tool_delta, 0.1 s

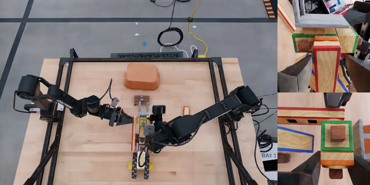R 34 843 228, -49 74 46, 5 -51 86, 31. L -46 866 245, 96 12 -25, -2 -87 -50, 42. Camera 1021, -1 91 41, 100 1 0

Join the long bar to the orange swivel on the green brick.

R502499499500500500469 L501500499501501500502
